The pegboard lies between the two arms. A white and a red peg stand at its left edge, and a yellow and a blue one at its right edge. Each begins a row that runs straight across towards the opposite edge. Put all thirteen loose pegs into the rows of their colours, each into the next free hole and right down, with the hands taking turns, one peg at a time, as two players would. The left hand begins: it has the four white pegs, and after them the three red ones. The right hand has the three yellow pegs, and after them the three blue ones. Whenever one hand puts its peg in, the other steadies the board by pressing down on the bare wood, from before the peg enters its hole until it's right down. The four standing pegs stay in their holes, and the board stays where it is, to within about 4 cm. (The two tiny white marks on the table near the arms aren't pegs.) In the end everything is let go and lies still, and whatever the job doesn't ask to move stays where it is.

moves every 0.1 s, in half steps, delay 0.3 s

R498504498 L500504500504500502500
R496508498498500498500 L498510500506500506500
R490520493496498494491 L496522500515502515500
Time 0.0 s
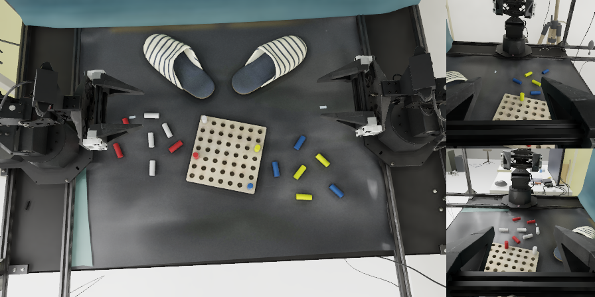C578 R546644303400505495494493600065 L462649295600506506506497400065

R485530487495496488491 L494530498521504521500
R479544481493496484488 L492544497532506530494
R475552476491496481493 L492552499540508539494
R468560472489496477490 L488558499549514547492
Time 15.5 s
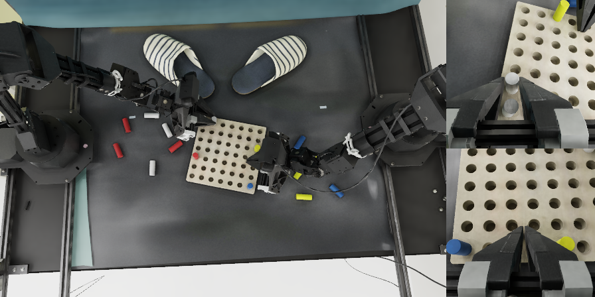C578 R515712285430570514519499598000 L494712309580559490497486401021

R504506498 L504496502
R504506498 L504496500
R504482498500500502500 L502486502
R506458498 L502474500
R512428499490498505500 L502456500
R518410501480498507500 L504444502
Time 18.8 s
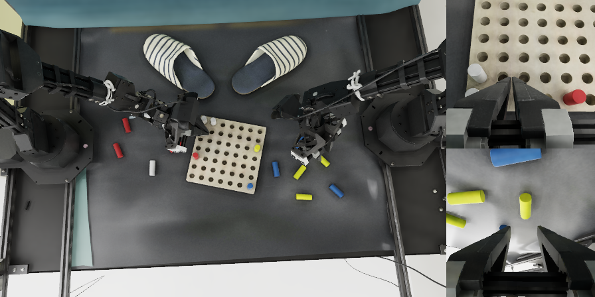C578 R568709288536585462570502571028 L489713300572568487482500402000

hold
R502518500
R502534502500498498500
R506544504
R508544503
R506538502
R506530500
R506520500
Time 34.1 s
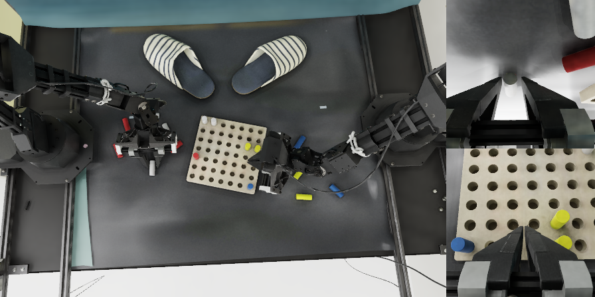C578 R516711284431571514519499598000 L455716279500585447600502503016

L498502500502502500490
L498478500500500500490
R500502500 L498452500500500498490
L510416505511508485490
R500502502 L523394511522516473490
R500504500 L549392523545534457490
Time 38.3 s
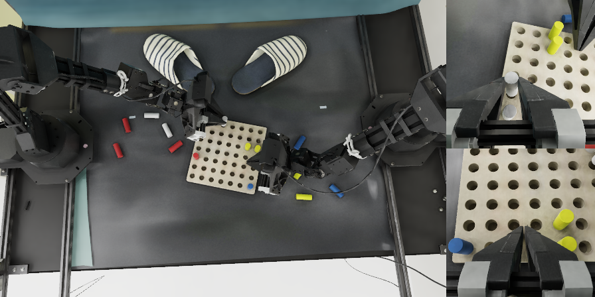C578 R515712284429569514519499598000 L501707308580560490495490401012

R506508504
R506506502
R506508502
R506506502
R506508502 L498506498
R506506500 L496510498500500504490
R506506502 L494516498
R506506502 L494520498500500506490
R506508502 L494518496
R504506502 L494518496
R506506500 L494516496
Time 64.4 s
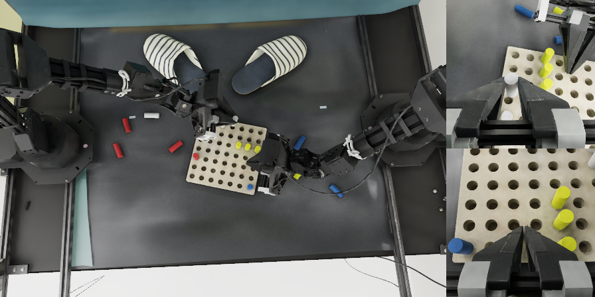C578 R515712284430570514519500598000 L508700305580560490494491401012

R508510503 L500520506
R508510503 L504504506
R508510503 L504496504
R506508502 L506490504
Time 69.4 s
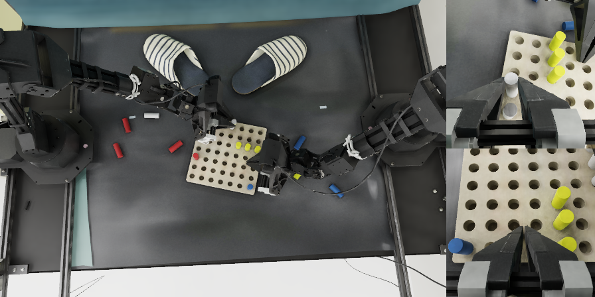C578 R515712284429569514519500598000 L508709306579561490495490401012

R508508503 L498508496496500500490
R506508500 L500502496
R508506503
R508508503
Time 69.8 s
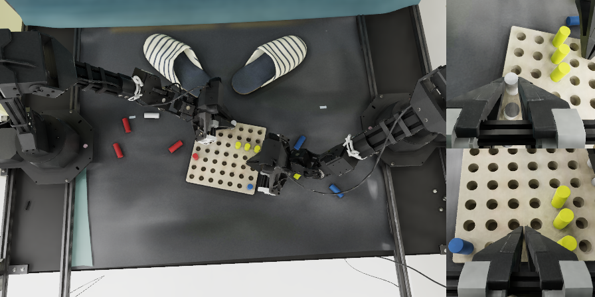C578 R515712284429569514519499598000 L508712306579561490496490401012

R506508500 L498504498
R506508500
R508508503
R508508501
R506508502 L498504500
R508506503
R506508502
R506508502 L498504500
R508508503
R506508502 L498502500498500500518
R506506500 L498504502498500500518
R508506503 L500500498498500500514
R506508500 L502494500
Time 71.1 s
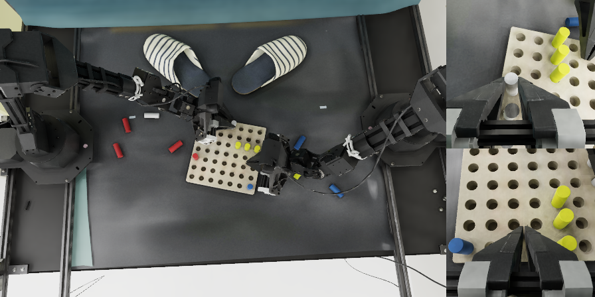C578 R515712284429569514519499598000 L508712306579561490495489401013

R506508502 L500494502
R508508503 L502494502
R508508503 L500496502
R506486500500500500500 L500486502
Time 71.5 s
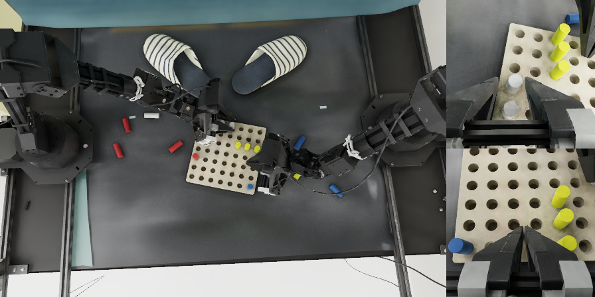C578 R515712284429569514519499598000 L507713306578561489495489401028

R506464502 L500474502
R510442499496496502500 L502456502
R512426499490492501500 L502444504
R520444495482480495514 L496452502504502498500
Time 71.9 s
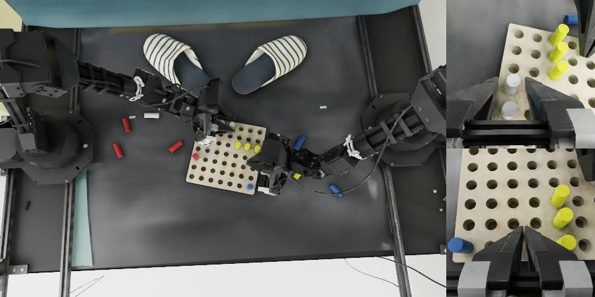C578 R516712284430570514519499598000 L507712306578561489495488401028

R528470496477472491507 L490466499506502500500
R542488499475462478505 L476484492508506503496
R554494495476452468500 L465492488510508505500
R551492487480452467506 L455494481512510505493
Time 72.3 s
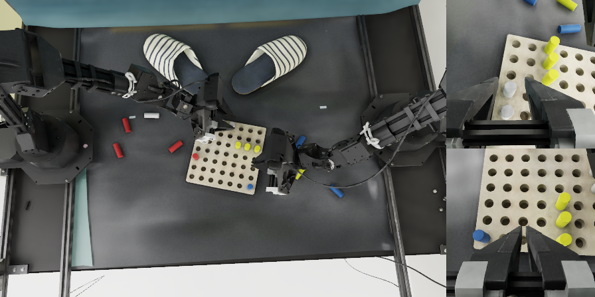C578 R518703281431572502510506599005 L507705305578561489495488401028

R540494497492464471506 L471494488508506503495
R546496495500456464500 L467496484508508503500
R551492493511442453506 L459498479510510503494
R556490496520434441506 L451498475512512505494
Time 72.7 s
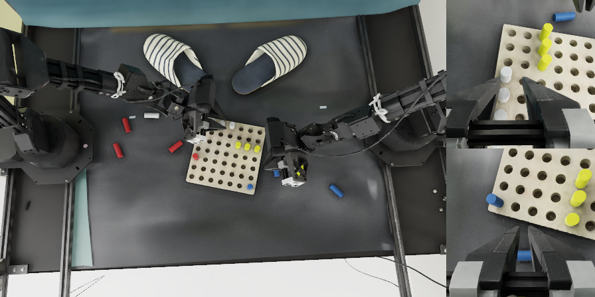C578 R527704279448582475487522597009 L501704304576564489492492401022

R560494498540428434508 L455496475512512503492
R560494498556424431506 L459500479510512505495
R557494494570426436508 L471502484506508502495
R551494493578430443506 L483506489504506502500
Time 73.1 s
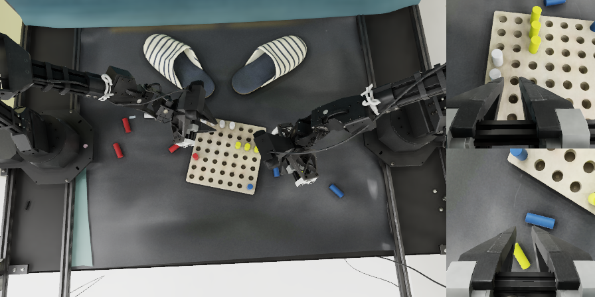C578 R537705276487594470461523589017 L494704302574566488487497401014

R538502496571446458506 L490520493
R526510498562458472500 L494528494
R512518499539476486500 L496540494500500504494
R504522500520486493500 L496548494498500504494
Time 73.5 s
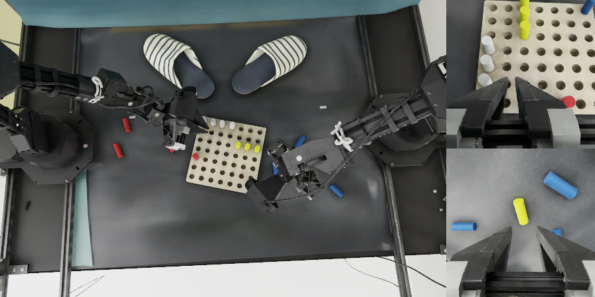C578 R548706275531594514433511573026 L489705300573567488483501401006

R496518502506496498500 L496542494
R494510500 L496530494
R494502498 L496520496
R496498498 L496512496
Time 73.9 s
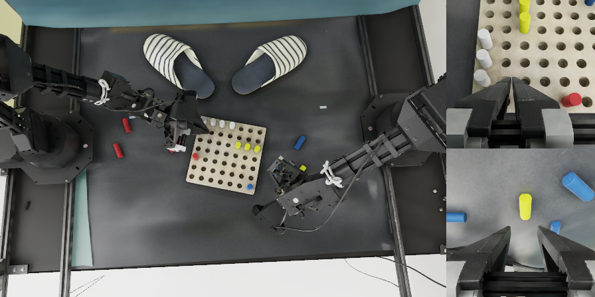C578 R551710275536584540423503563028 L489709300573567488482501402000

R496496500 L494512496
R496496498 L494510496
R496496498 L494510496
R496496500 L496508496
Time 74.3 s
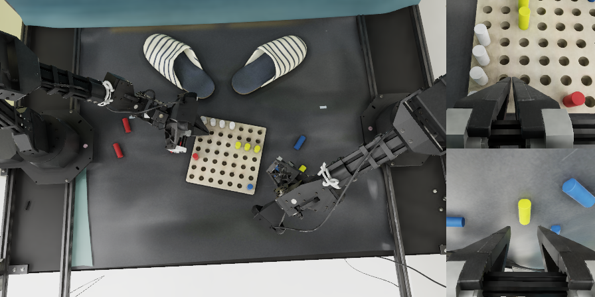C578 R551712275536584541422503563028 L489711300573567487482501402000

R496496500 L498506498
L498502498
hold
hold
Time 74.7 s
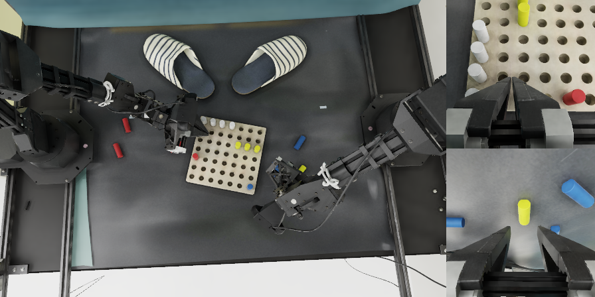C578 R551712275536584540422502563028 L489712300572568487482500402000

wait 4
R500510500
R500524500
R500534502
R504540502
R508538504
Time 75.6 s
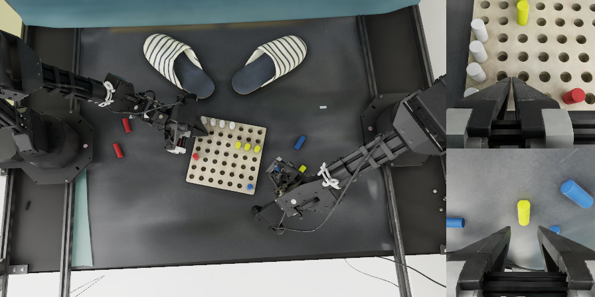C578 R550712275535585540422502563028 L488713299572568487482500402000

R510532507
R509526509504498496500
R509522509504498496500
R510516507504500496494
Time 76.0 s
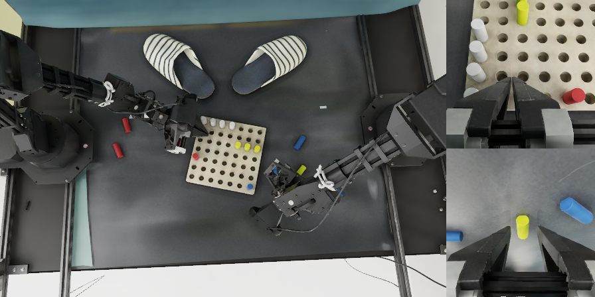C578 R549716274534586539422502563028 L488713299572568487482500402000

R512514507502500496494
R512512507
R512512507
R512510507
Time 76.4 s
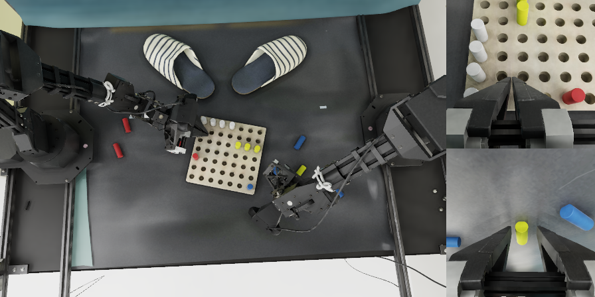C578 R549718274533586540422501563025 L488713299572568487482500402000

R512510507502500494500
R508508504502500496494
R504506502502500498494
R504502502
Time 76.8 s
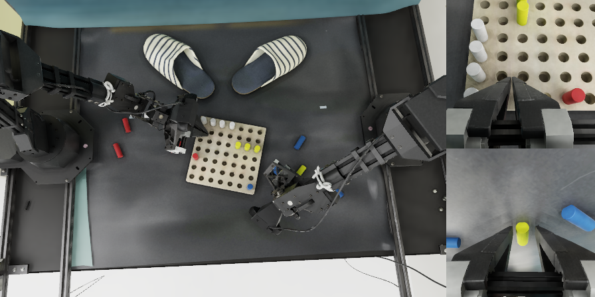C578 R550719274534585540422502563023 L488713299572568487482500402000

R502502502
hold
R502504502
R502502502502500498481
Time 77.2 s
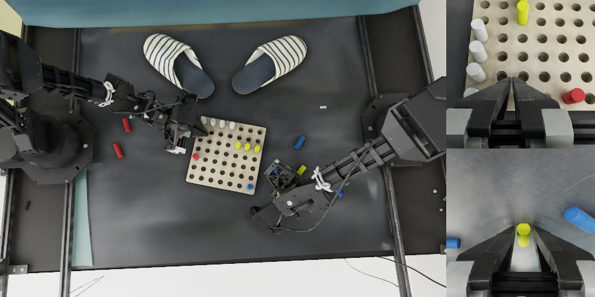C578 R550719275535585540422502563018 L488713299572568487482500402000

R502502500500498500481
R500498498500498500489
R500498500500500500489
R500498500500500500489
R500474498 L500500500
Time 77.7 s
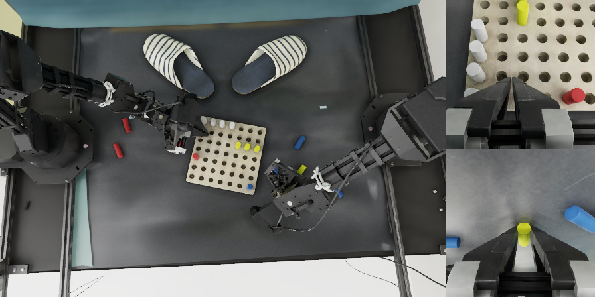C578 R550719275535584541422502563011 L488713299572568487482500402000

R500450498
R486414501485508509490 L500502500
R472388502469514518490 L500504500
R441388512443530541490 L500504500
R421398521424544557490 L498508498
R398434532419556577490 L498510500
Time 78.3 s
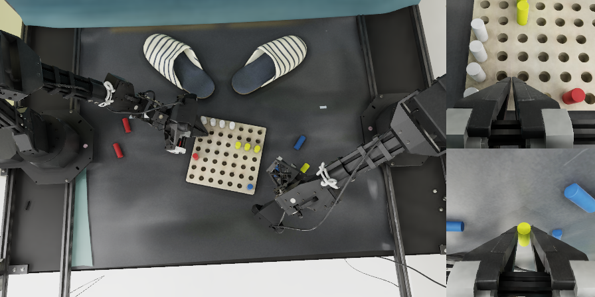C578 R551711275535586537424504564011 L488713299572568487482500402000

R384462535424564589490 L498514500
R377480538442566595490 L498516500
R373480540458568594490 L498516498
R375480542480564589490 L498514500
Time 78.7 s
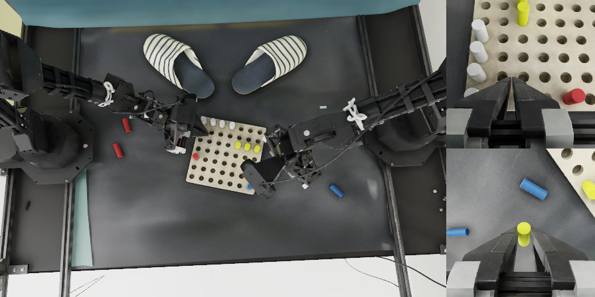C578 R537698280506599491441510580011 L489713299573567487482501402000

R377482548495564582490 L498514500
R395484541506554566490 L498514500
R432488524509534541490 L496514500
R439490520514534533490 L496512500
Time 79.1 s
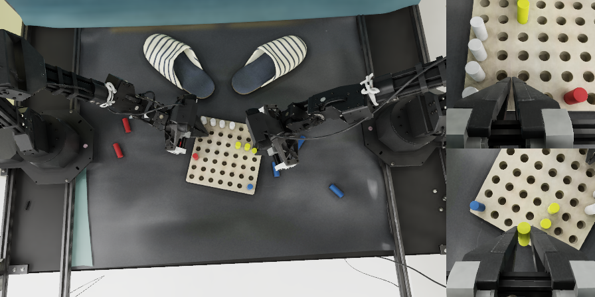C578 R516695289447583480472505596011 L489714299573567487482501402000

R447494519512534527490 L496512500
R451494513513528523490 L496512500
R468502502507514514490 L496512500
R484516495503506508490 L496512500
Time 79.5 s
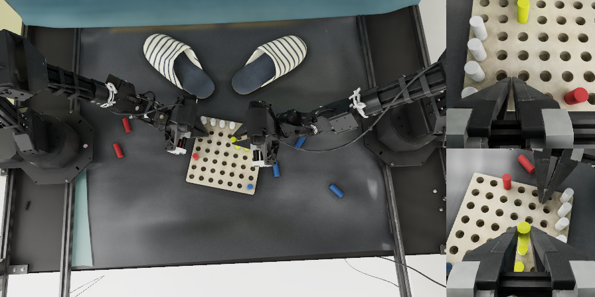C578 R504695295425567501496493600011 L489714299573567487482501402000

R493530490 L496512500
R501540488 L496512500
R503534488502496502490 L496512500
R501522488 L496510500
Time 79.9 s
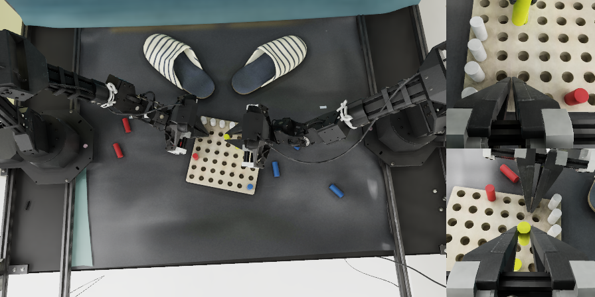C578 R500698298422562512507489599011 L489714299573567487482500402000

R499506490 L496510500
R497500490 L496510500
R495494490 L496510500
R495494492 L494512500
